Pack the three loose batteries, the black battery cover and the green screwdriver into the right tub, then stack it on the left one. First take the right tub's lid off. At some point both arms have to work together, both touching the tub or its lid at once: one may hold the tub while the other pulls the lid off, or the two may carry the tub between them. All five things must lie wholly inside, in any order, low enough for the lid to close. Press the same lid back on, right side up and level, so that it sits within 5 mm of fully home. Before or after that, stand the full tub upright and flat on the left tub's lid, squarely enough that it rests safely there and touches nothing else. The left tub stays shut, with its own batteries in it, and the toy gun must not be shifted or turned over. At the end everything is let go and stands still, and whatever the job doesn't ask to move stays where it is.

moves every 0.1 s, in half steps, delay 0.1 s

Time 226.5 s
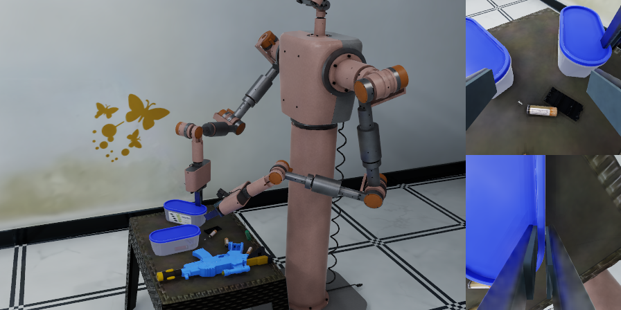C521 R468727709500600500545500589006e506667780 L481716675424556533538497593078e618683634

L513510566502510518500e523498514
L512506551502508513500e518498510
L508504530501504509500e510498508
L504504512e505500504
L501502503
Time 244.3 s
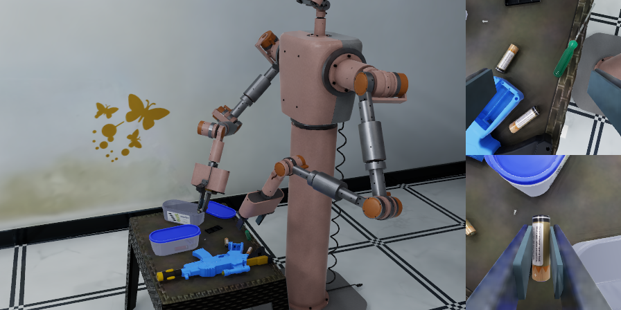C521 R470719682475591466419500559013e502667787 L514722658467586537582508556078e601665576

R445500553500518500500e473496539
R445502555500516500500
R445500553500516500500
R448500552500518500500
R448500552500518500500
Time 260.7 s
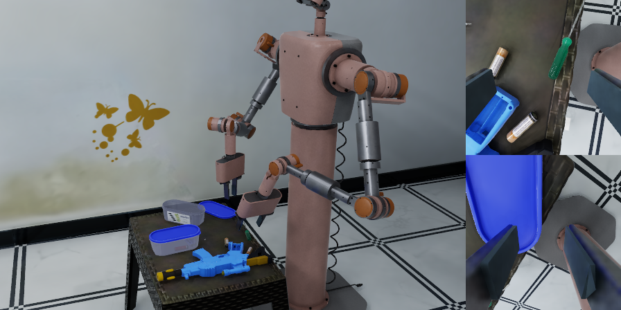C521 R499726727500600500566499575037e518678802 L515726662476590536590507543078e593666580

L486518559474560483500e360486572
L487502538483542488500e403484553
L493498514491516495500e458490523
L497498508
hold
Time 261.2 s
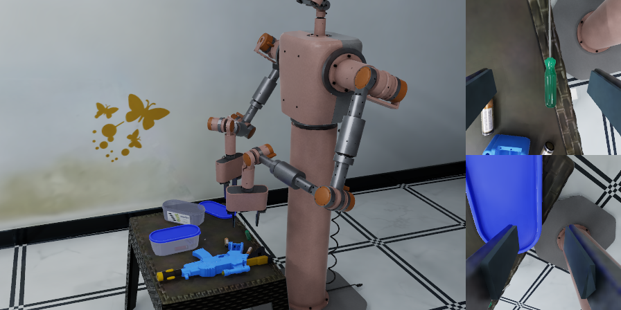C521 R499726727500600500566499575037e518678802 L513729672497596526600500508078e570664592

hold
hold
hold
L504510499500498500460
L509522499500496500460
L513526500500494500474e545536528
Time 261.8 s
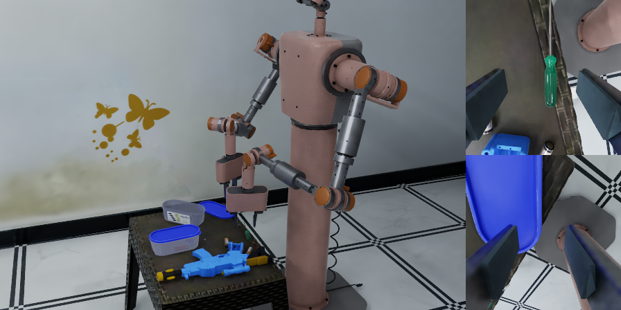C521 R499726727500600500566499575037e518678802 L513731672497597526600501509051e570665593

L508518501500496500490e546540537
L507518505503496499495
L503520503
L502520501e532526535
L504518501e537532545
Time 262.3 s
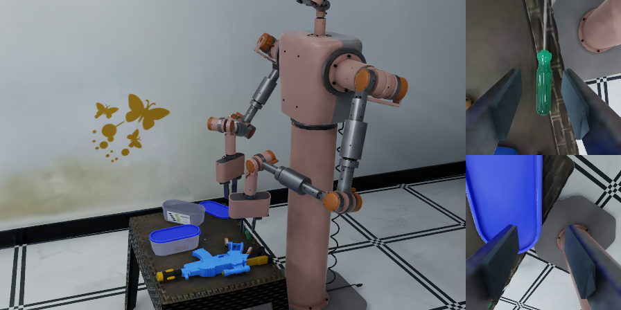C521 R499726727500600500566499575037e518678802 L515736671496597526599501512033e578671597

L505516504
L501516503
L500514500e524518536
L500508500500500500475e524518534
L501502503501496498475
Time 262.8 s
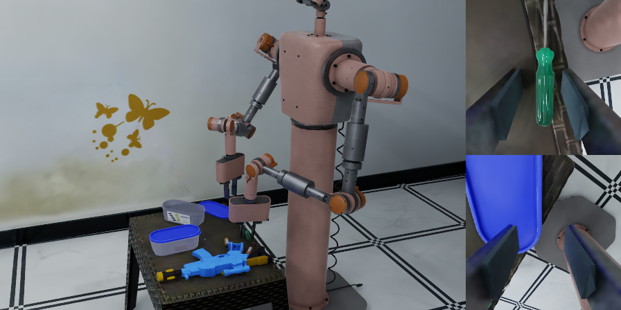C521 R499726727500600500566499575037e518678802 L515740671496597526599501511024e584676605

L500500500500498500493
L500500500500500500495
L500500500500500500495
L500500500500500500495
L500488500
L500476500
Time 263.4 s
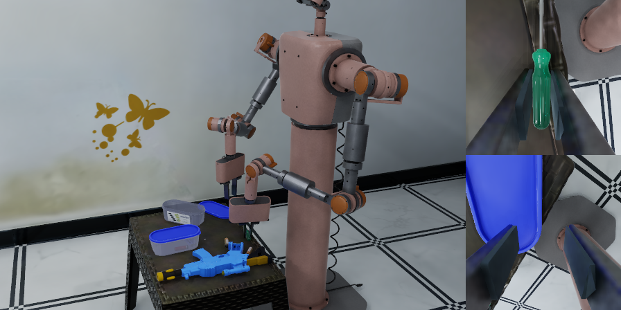C521 R499726727500600500566499575037e518678802 L515740671497597525599500512013e585677607

L500482500e511508523
L499482502e513512530
L501476504
L499480502
L500492500
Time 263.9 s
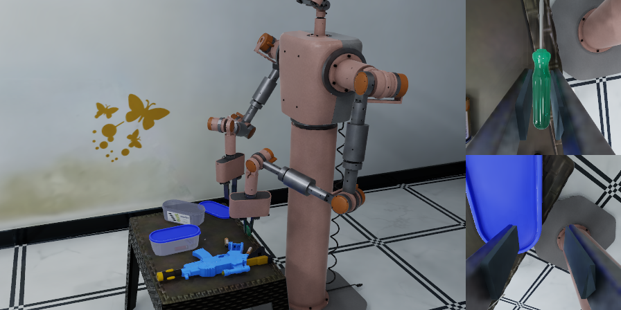C521 R499726727500600500566499575037e518678802 L515735671497597525599500513013e586678610

Le507504511
Le506504513
hold
hold
hold
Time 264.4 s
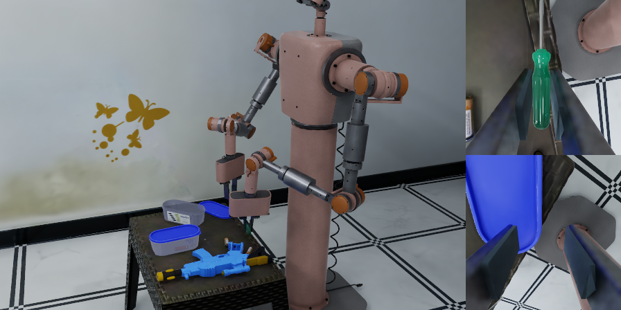C521 R499726727500600500566499575037e518678802 L515734671497597525599500513013e586678611

L490496503500496500490e496500505
L469488515504486499490e481496512
L443478531508472501504e464492519
L420466540511462500500e448488526
L409456549513458498490e439482534
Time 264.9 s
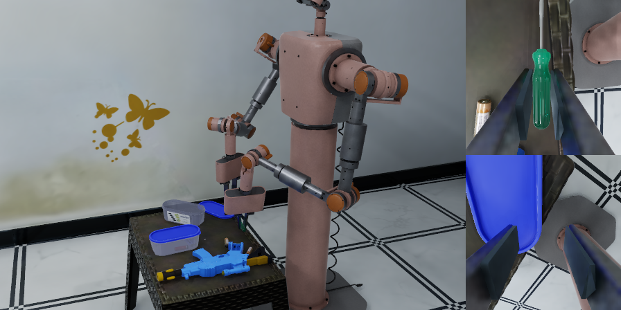C521 R499726727500600500566499575037e518678802 L508731675493596528596499528013e582677614

L406450550515458499490e438480533
L416450547513462498504e443478531
L434458538511470498500e453480526
L457472525509482499490e471488517
L482488510504492499490e488494509
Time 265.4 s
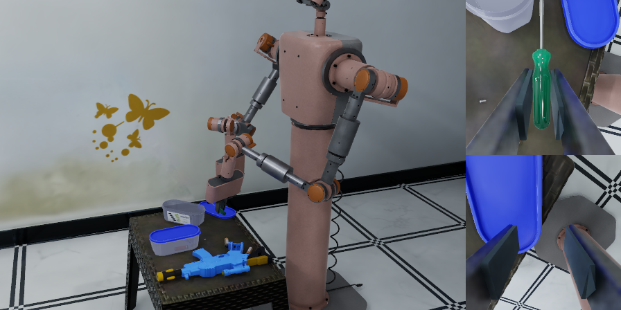C521 R499726727500600500566499575037e518678802 L488721686485592535582492557013e569673621

L497498503500498500504
hold
L500500500500500500490
hold
L485500507503494499504e493496508
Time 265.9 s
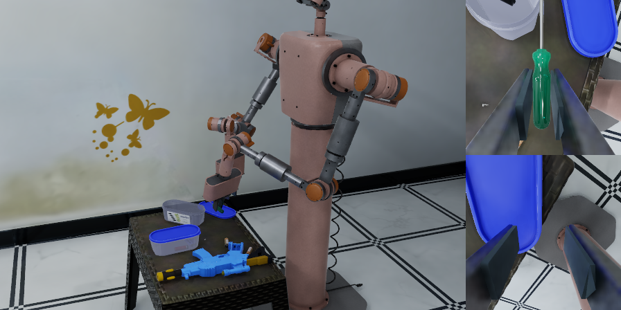C521 R499726727500600500566499575037e518678802 L487720687484592536580491559013e567672622

L449504525507476498500e476488521
L410504545511456498490e456478540
L388502558516446497490e446468551
L387498562518448498504e445464555
L405496554515456499500e453466549
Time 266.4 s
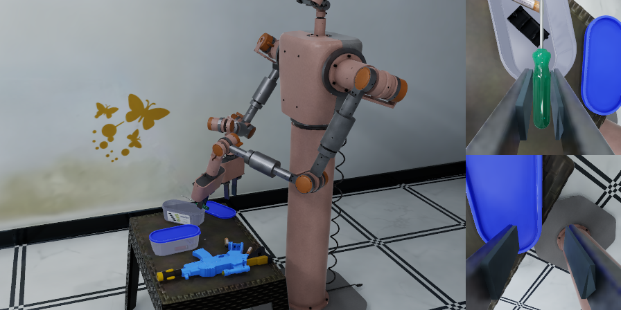C521 R499726727500600500566499575037e518678802 L468721697474589538556482581013e560668629

L441496535509472499500e469476534
L478498515503490499490e487488514
L494500504500500500504
hold
L500500500500500500490
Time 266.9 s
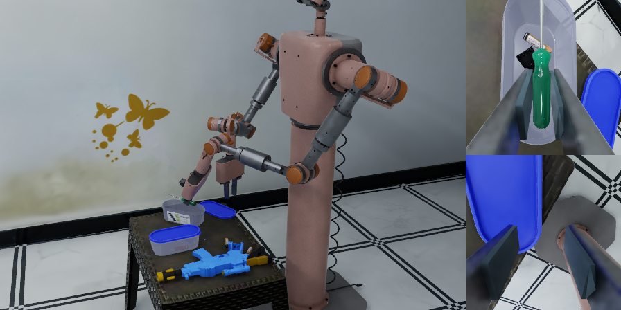C521 R499726727500600500566499575037e518678802 L457720702468587538541477588013e553664635

hold
L500500500500500500504
L503512503
L504522506500500500490
L505522504e493496478
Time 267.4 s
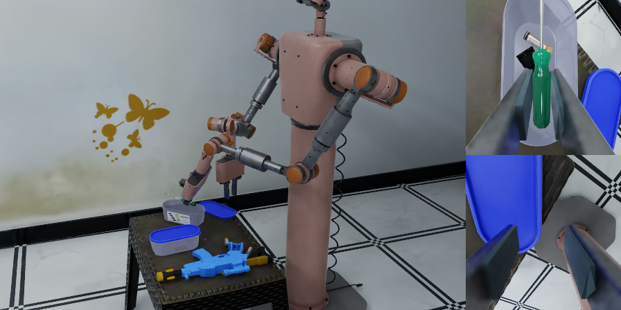C521 R499726727500600500566499575037e518678802 L457721702468587538541477588013e553664635

L504524501500500500504e490494473
L501528496
L501524498500500500490
L500524500
L500524500500500500504
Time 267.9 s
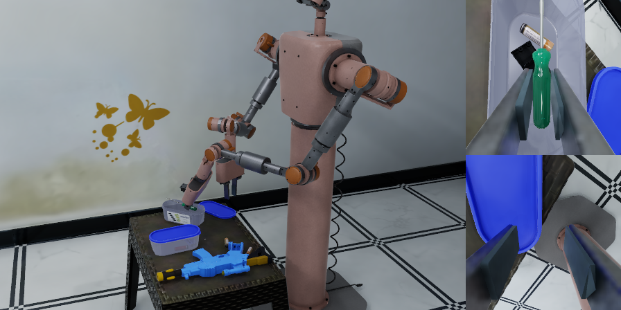C521 R499726727500600500566499575037e518678802 L458727704467587538542477588013e553663633

L502518501e494496492
L502506501500500500514e493494489
L501502498500500500508
hold
hold
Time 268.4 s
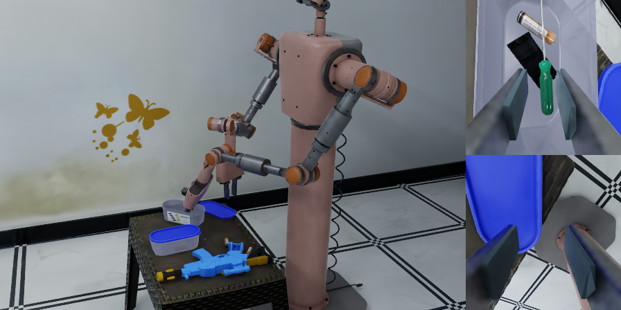C521 R499726727500600500566499575037e518678802 L459730704468587538542477588022e552663632

hold
hold
hold
L500488500
L499476502
L499472502
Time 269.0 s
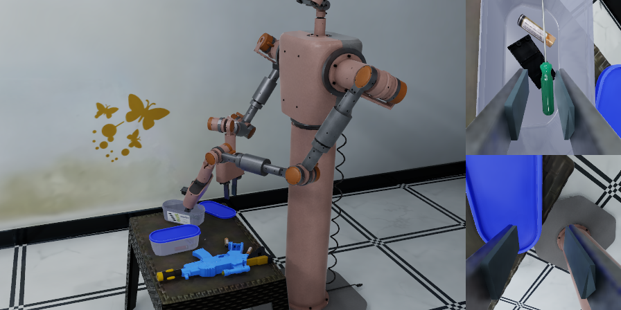C521 R499726727500600500566499575037e518678802 L458729704468586538541476588022e552663631

L500472500
L500472500
L498472499
L500472500500500500516
L500472500500500500516
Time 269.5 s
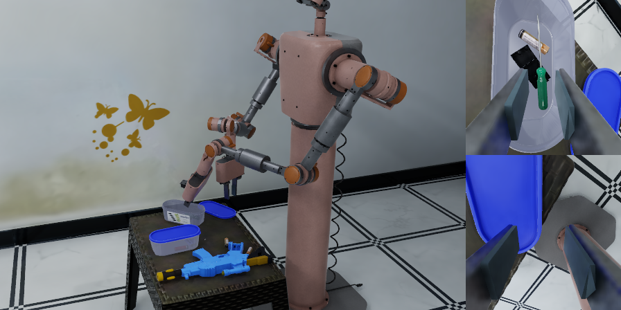C521 R499726727500600500566499575037e518678802 L458722704467586538541477588027e551662630

L500484500500502500505
L500496500
hold
hold
L504500495497502501500e501500498
L510504482491510501500e500498489
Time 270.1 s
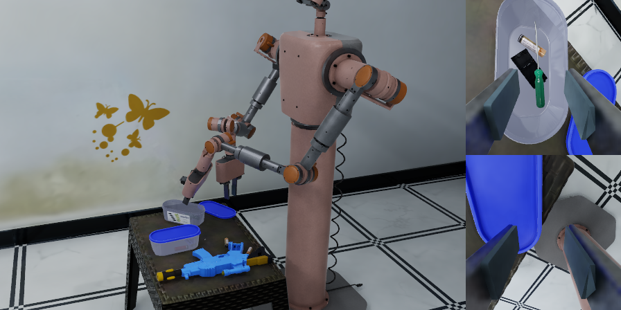C521 R499726727500600500566499575037e518678802 L458719704468586539542476588038e551661629

L521508469484522503500e497496478
L533510454478534503500e495494465
L544512441474542502500e496492456
L550512429470548500500e497490448
L558512419466554499500e496488444
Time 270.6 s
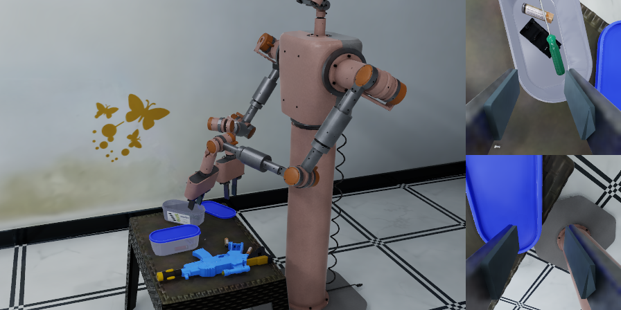C521 R499726727500600500566499575037e518678802 L466721693476592530566493575038e550660622

L565510412467556497500e498486440
L568508409468556495500e500486439
L568506409471556492500e502484441
L564504414474554491500e501484448
L557500421476546490500e502484452
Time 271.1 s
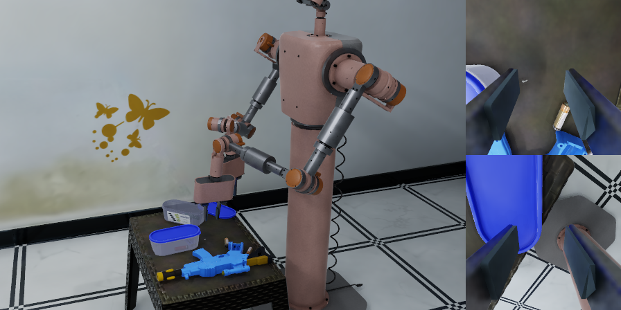C521 R499726727500600500566499575037e518678802 L483723671491599512595505531038e550657608

L549498432481538489500e501484460
L537498447486530491500e502488469
L524498468493518495500e503494480
L510498489498506499500e503498491
hold
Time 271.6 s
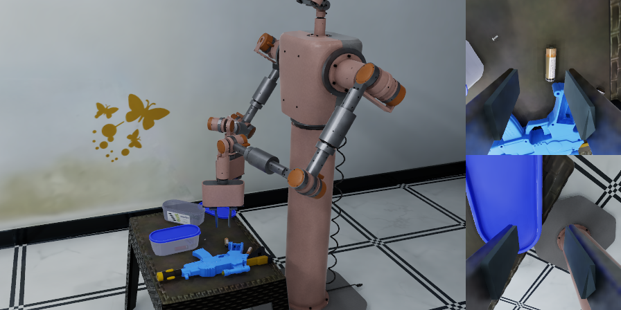C521 R499726727500600500566499575037e518678802 L493723658499600501600501504038e550654600

hold
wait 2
L503512499500500500494
L504524499500500500494
L505524498e526534524
L507526498e533542533
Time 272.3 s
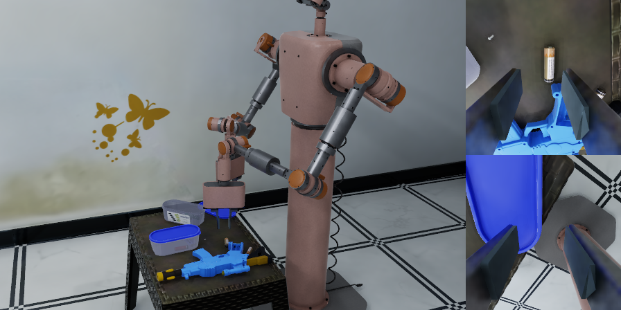C521 R499726727500600500566499575037e518678802 L493725658499600500600501504033e552655600

L508528503
L508530501
L504522499e526530528
L504522499500498500500e533536539
L507526505
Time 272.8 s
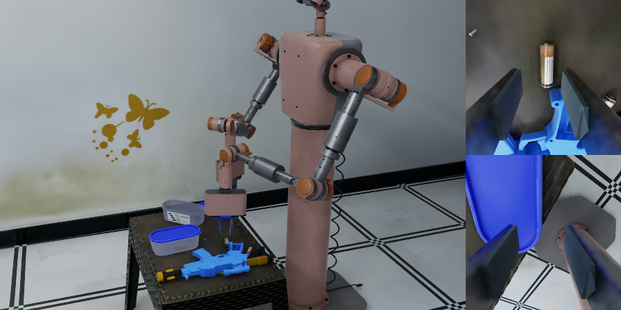C521 R499726727500600500566500575037e518678802 L494732657499600500600501504033e559663605

L508530501
L506520500e522522529
L504520499e524524536
L503526503
L501520503
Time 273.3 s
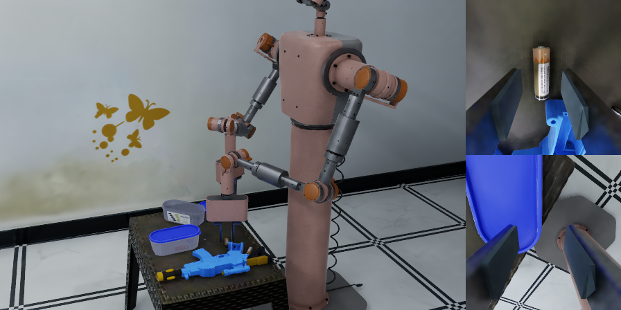C521 R499726727500600500566500575037e518678802 L496738657499600500600501504033e564669611

L499516502
L500516500e511512523
L500512500500500500476e512512521
L501504503501498498476
L497500501500500500491
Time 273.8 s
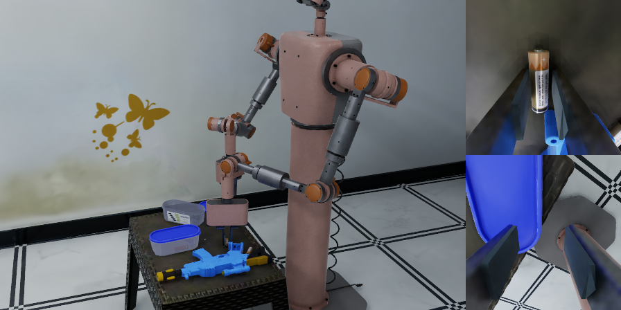C521 R499726727500600500566500575037e518678802 L496741657500600500600500504015e566670615

hold
hold
hold
L492496504500500500504
L485490505
L488480504
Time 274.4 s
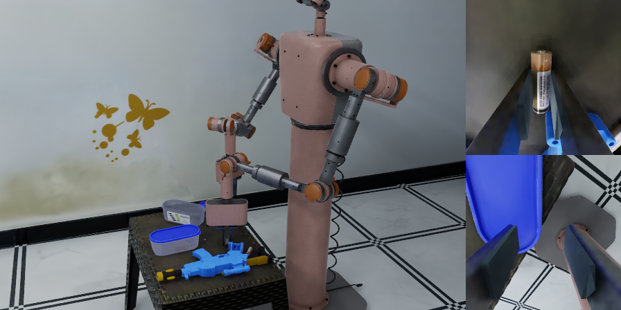C521 R499726727500600500566500575037e518678802 L495741657500600499600500504012e566670615

L492472504
L495470502
L495470502
L496476501
L497476501e499500508
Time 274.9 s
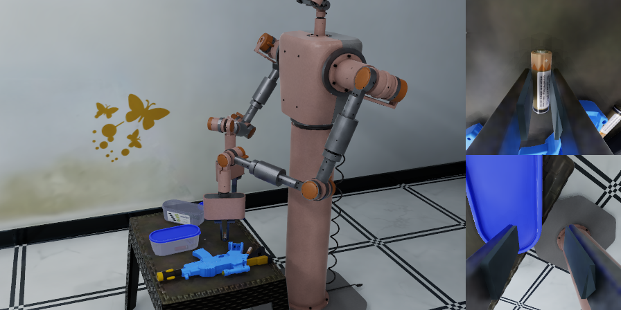C521 R499726727500600500566500575037e518678802 L494735658500600499600500504012e563669616

L499472502e499500508
L499470502
L500470500
L499470502
L497476501
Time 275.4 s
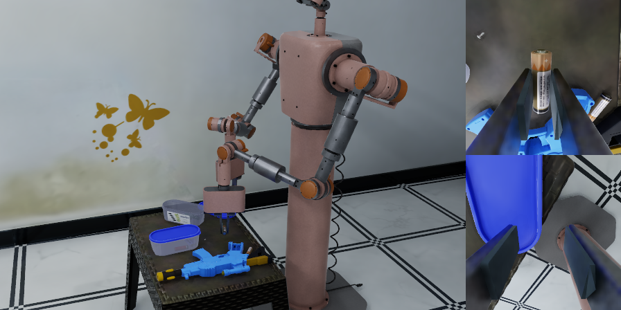C521 R499726727500600500566500575037e518678802 L494728658500600499600500504012e562668616

L497476501
L500472500
L498468499
L498478499
L497490501
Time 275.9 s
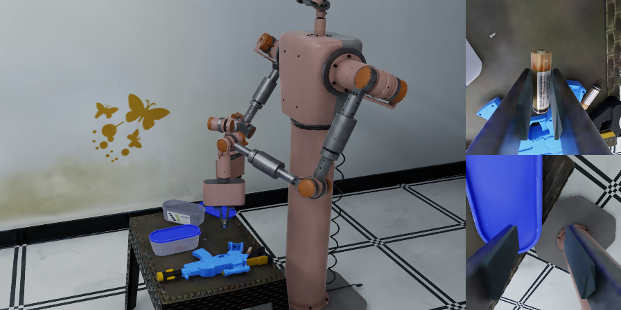C521 R499726727500600500566500575037e518678802 L493721658500600499600500504012e561667616

hold
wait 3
L494496511504492501500e498500506
L479492537513476505500e497500516
L457482570525460507500e494500530
L444472588533448507500e492500540
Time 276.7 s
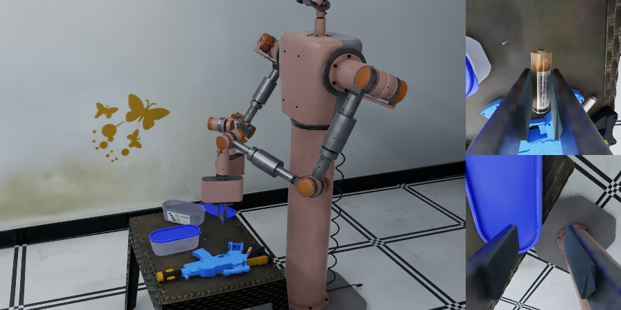C521 R499726727500600500566500575037e518678802 L490719663497600506598502517012e560667618

L443466590537446504500e492500542
L450468578533454503500e494498536
L468478550523470502500e496500524
L486490521508488501500e499500510
L498498506
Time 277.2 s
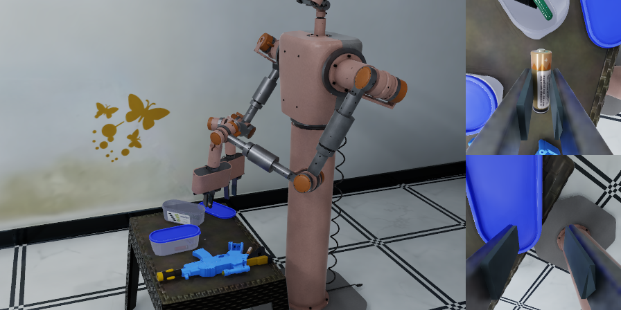C521 R499726727500600500566500575037e518678802 L478712680487595528585496553012e558667626

hold
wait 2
L492506510504494501500e502502505
L474516538514476503500e510508518
L455526569526456505500e520514534
L444530586534446506500e527518545
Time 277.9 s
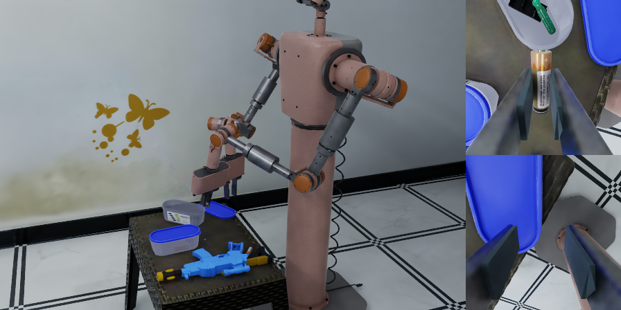C521 R499726727500600500566500575037e518678802 L474714686482593532577493564012e559668629

L446528587534446506500e530516549
L457522574530456504500e527514545
L475514548521474501500e517508529
L491506520509490499500e506504513
L499502504
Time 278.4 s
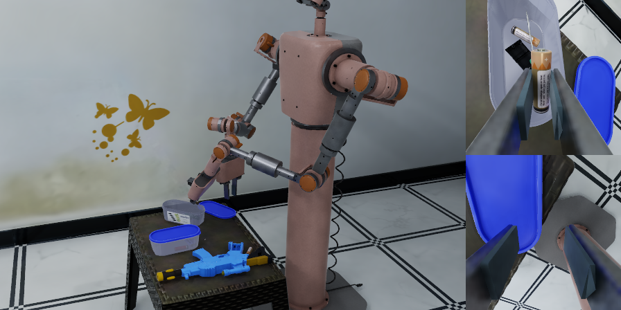C521 R499726727500600500566500575037e518678802 L464719703465583544549477584012e565671638

hold
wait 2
L497512503
L494522506
L495528507e485494469
L496520505e479492457
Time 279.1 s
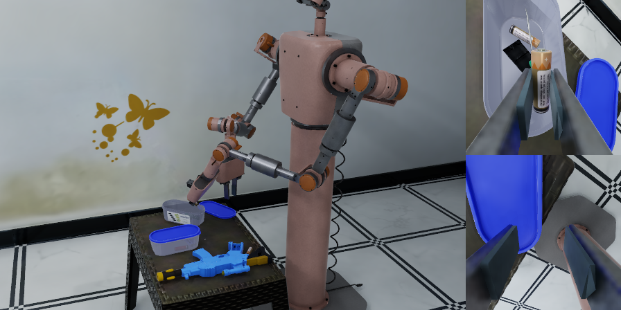C521 R499726727500600500566500575037e518678802 L463722705464582544548476584012e564671639

L496520499
L499526497
L503530499e491496471
L502526501e488492468
L499526496
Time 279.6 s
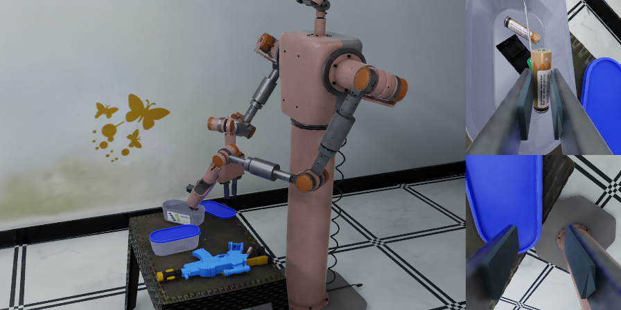C521 R499726727500600500566500575037e518678802 L462728705464582545548476584012e561669633

L501528498
L501522498
L500510500500500500514
L500502500500500500509e495498490
Le496498488
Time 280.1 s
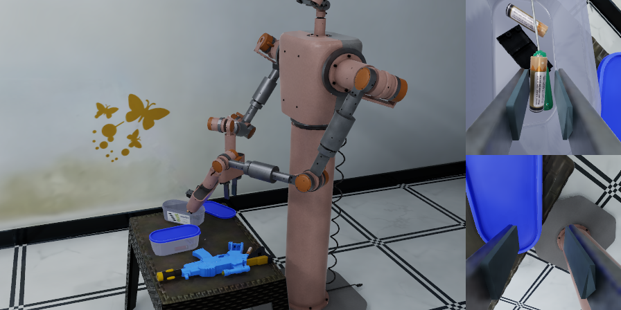C521 R499726727500600500566500575037e518678802 L462732705464582544549476584021e560669631

hold
hold
hold
hold
L500490500
L500478500
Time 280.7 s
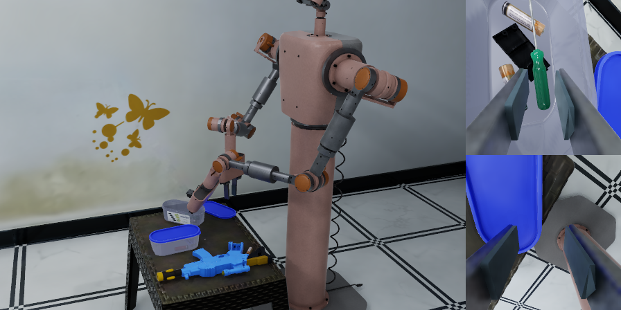C521 R499726727500600500566500575037e518678802 L462732705464582544549476584022e560668630

L500472500
L499472502
L499472502
L500472500
L500472500e493494485
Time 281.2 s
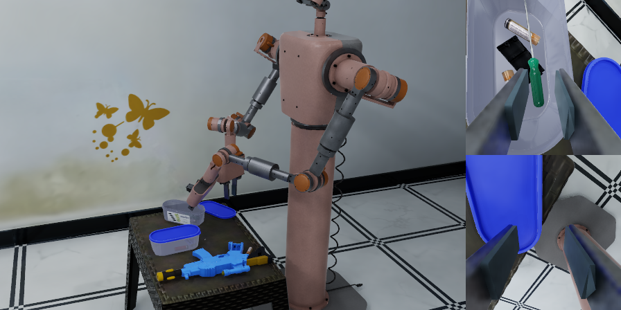C521 R499726727500600500566500575037e518678802 L462726705464582545549476584022e559668629

L498472499e491494484
L499474497499500502540
L500476500499500502540
L502478501500500500523
L500476500
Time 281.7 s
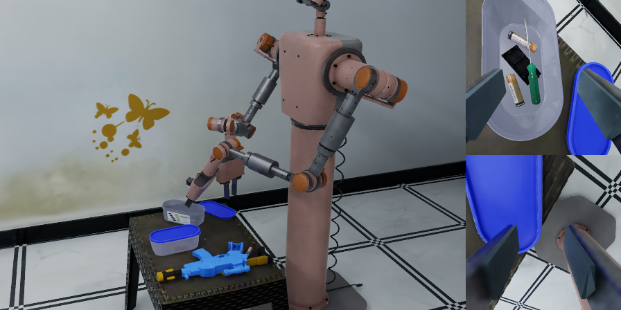C521 R499726727500600500566500575037e518678802 L462719705464582544549476584062e558667627

L500476500
L499476502
L500478500
L498476499
L498484499
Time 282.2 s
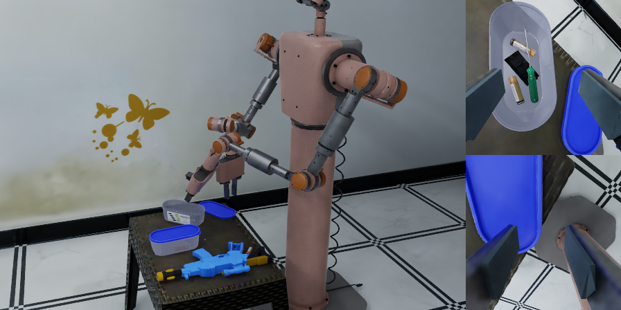C521 R499726727500600500566500575037e518678802 L462714705463582544548476584063e557666627

L500494500
hold
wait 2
L509508486499500497500e505502491
L536524447491498490500e516508472
L572544396481494481500e530514445
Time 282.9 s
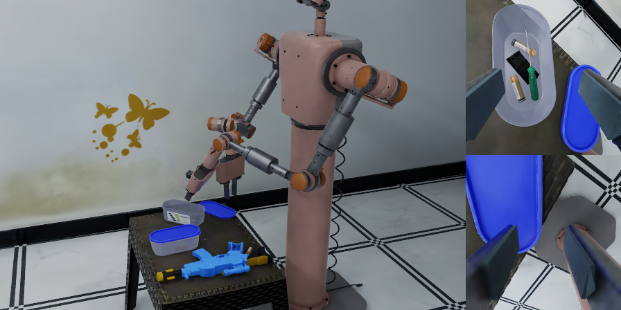C521 R499726727500600500566500575037e518678802 L463713702465583543548477585063e557666624

L606556355474490472500e544518422
L632554328467490467500e555514409
L646542314463490466500e562510403
L649526317463490468500e563504405
L637510338468492472500e557498416
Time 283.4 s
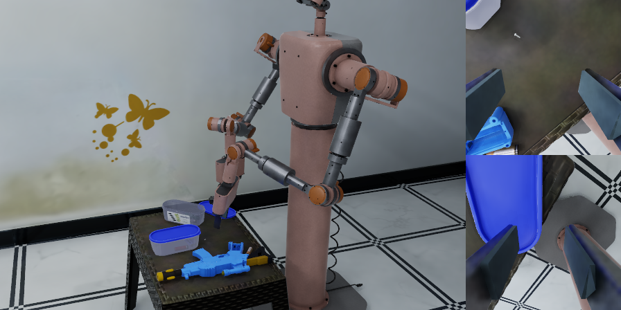C521 R499726727500600500566500575037e518678802 L494724663486598516535490593063e569669605

L610498373474494478500e547494434
L568496422483496488500e529494459
L528498469493498495500e512498483
L506500494
hold
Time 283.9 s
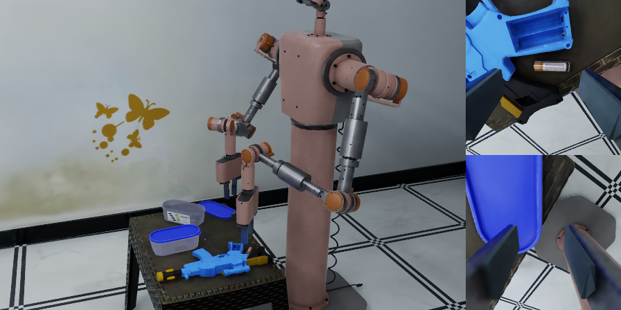C521 R499726727500600500566500575037e518678802 L513725639500600499530501595063e578669593

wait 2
L506508506
L511518512
L512520515e525524532
L506522508e527526537
L504528506
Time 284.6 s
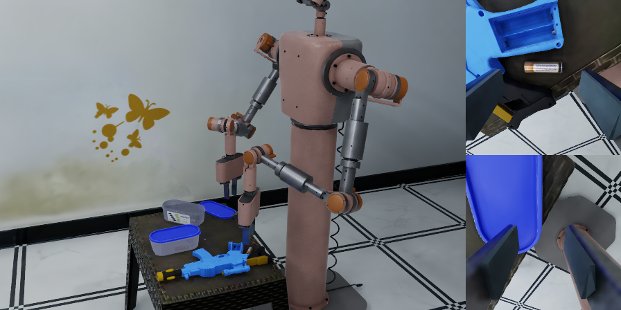C521 R499726727500600500566500575037e518678802 L515728642499600499530501595063e580671596

L503526503
L502526501
L500528500e519516524
L500526500e522518529
L501528503
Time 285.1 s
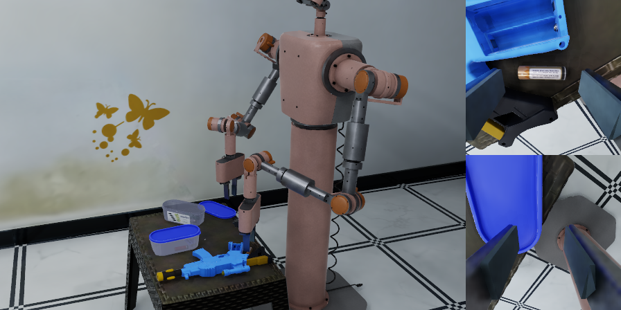C521 R499726727500600500566500575037e518678802 L515734642500600499530501595063e584674600

L502530501
L503522499
L501516498
L500518500e512510519
L500512500500500500479e512510519
